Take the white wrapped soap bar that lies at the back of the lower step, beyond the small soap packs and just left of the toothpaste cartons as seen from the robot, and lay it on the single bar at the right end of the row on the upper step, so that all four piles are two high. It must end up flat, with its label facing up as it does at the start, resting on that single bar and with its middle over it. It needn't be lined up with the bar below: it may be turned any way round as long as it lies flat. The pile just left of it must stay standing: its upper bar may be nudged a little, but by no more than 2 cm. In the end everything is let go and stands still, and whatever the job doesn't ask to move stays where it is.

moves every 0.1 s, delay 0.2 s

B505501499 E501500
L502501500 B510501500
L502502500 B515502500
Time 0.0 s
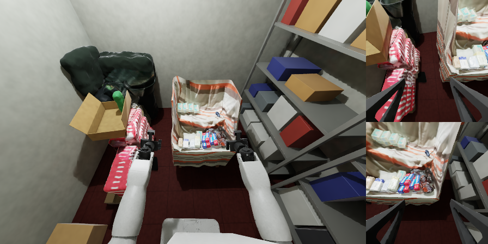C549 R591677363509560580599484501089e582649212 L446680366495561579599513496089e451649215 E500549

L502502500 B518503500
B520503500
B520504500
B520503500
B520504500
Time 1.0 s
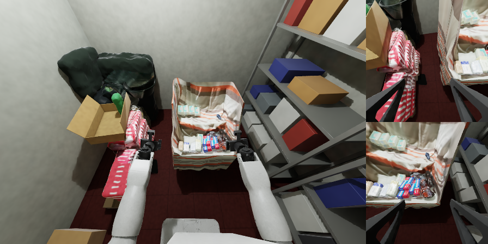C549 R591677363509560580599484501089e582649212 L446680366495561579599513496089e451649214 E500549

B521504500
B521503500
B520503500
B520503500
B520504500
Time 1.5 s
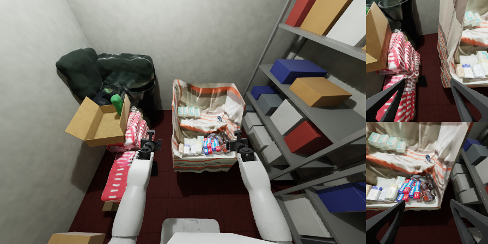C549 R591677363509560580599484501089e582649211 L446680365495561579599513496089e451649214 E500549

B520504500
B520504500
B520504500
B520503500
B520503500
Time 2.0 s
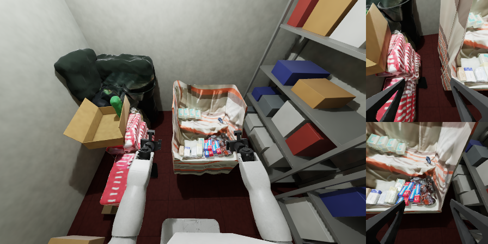C549 R591677363509560580599484501089e582649211 L446680365495561579599513496089e451649214 E500549

B520503500
B520503500
B520504500
B520504500
B520504500
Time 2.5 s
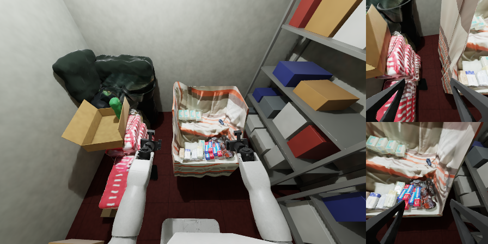C549 R591677363509560580599484501089e582649211 L446680365495561579599513496089e451649214 E500549

B520504500
B521503500
B521503500
B521503500
B520503500
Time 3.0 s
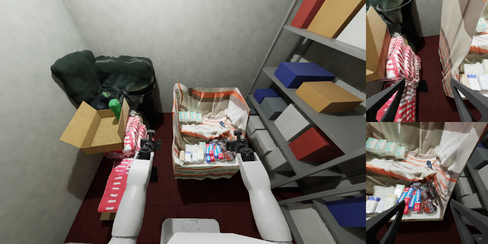C549 R591677363509560580599484501089e582649211 L446680365495561579599513496089e451649214 E500549

B520504500
B520504500
B520504500
B520503500
B520503500
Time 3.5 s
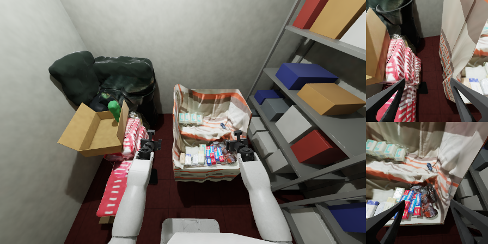C549 R591677363509560580599484501089e582649211 L446680365495561579599513496089e451649214 E500549

B520503500
B520504500
B520504500
B520504500
B520503500
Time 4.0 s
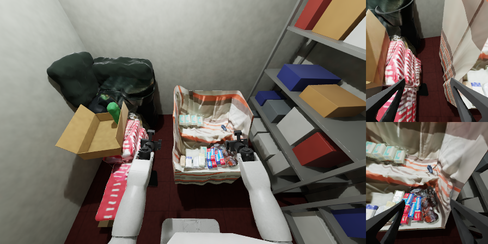C549 R591677363509560580599484501089e582649211 L446680365495561579599513496089e451649214 E500549

B520503500
B520503500
B521503500
B521504500
B521504500
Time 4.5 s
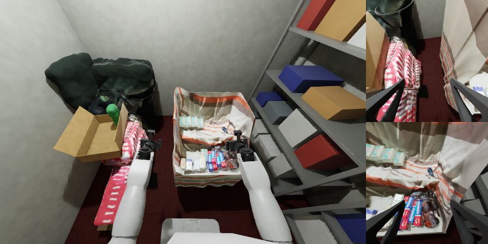C549 R591677363509560580599484501089e582649212 L446680365495561579599513496089e451649214 E500549

B520504500
B520504500
B520503500
B520503500
B520503500
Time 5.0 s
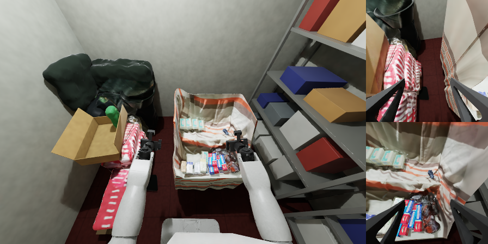C549 R591677363509560580599484501089e582649212 L446680365495561579599513496089e451649214 E500549

B520503500
B520504500
B520504500
B520504500
B520504500
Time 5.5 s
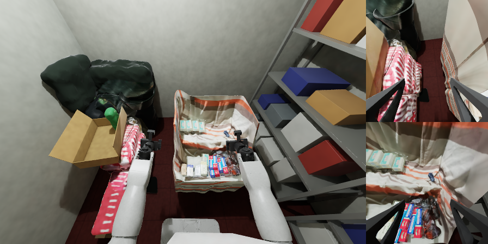C549 R591677363509560580599484501089e582649211 L446680365495561579599513496089e451649214 E500549

B520503500
B520503500
B520503500
B521503500
B521504500
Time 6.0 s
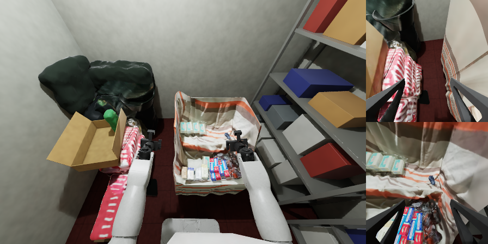C549 R591677363509560580599484501089e582649212 L446680365495561579599513496089e451649214 E500549

B521504500
B520504500
B520504500
B520503500
B520503500
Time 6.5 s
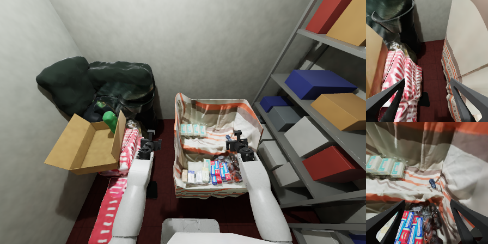C549 R591677363509560580599484501089e582649211 L446680365495561579599513496089e451649214 E500549

B520503500
B520503500
B520504500
B520504500
B520504500
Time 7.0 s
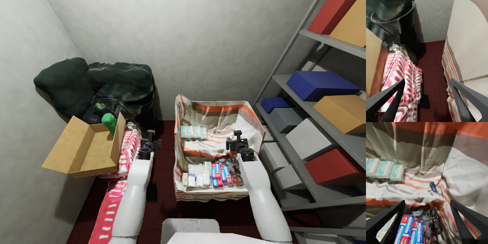C549 R591677363509560580599484501089e582649211 L446680365495561579599513496089e451649214 E500549

B520503500
B520503500
B520503500
B520504500
B521504500
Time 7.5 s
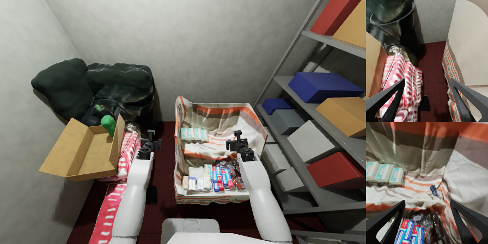C549 R591677363509560580599484501089e582649212 L446680365495561579599513496089e451649214 E500549

B521504500
B521503500
B520503500
B520503500
B520504500
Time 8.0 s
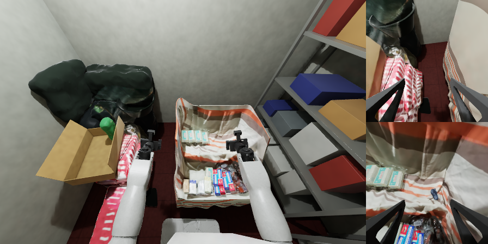C549 R591677363509560580599484501089e582649211 L446680365495561579599513496089e451649214 E500549

B520504500
B520504500
B520503500
B515503500
B510502500
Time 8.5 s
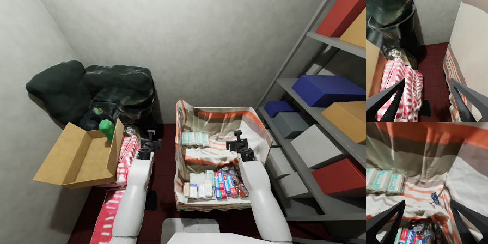C549 R591677363509560580599484501089e582649211 L446680365495561579599513496089e451649213 E500549

B506501500
hold
hold
hold
hold
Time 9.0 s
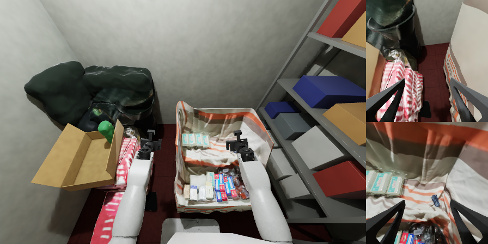C549 R591677363509560580599484501089e581649211 L446680365495561579599513496089e451649214 E500549

R493511491497501501479
R486521482494502502479
R481528476493502503490
R477531474494501503500
R481527477495502502500
R483527478495502502500
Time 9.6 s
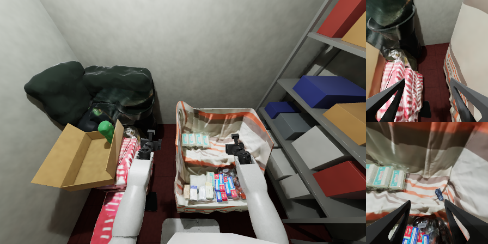C549 R585685356509565575599487500068e577650207 L446680365495561579599513496089e451649214 E500549

R482527478495502502500
R482528478495501502500
R482530477494501502500
R483531477494502502500
R484529479495502502500
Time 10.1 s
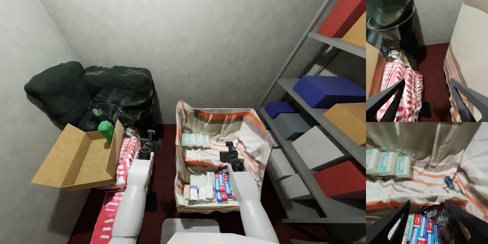C549 R577697347508571570599490498068e570650201 L446680365495561579599513496089e451649214 E500549

R482529479495502502500e495499490
R482530479495502502500e498499490
R485529480495501502500
R489531480495502502500
R488532480495502502500
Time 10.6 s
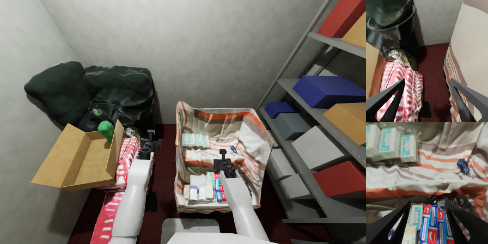C549 R568711337508577563600493496068e566649196 L446680365495561579599513496089e451649214 E500549

R484531481495502502500
R484531482495502502500e500500497
R484533482495502503500e503500499
R488532484495500502500
R496533486495502501500
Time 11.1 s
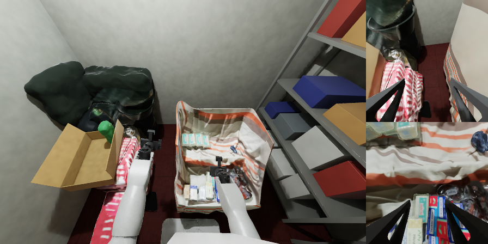C549 R560726329506582557600498494068e562648195 L446680365495561579599513496089e451649214 E500549

R493533488495502501500
R490531489495502502500e502501508
R491518495497501502500e507502506
R497514499
R505516500499501499500
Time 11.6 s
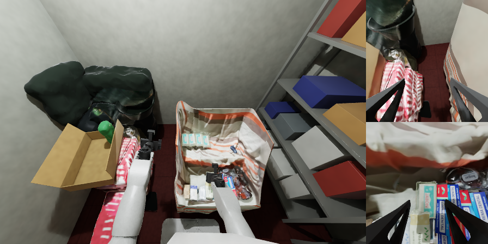C549 R555741321504587549600500492068e562649196 L446680365495561579599513496089e451649214 E500549

R503517499497501500500
R499514498
R499510500e508501507
R499509500499501501500e510501507
R501508500
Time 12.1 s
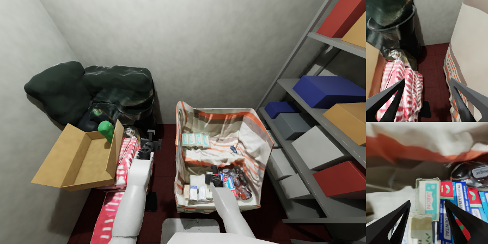C549 R557747321505588547599500490068e564649199 L446680365495561579599513496089e451649214 E500549

R505508501
R503507501499501500500
R500507500
R500504500e505501504
Re506501502
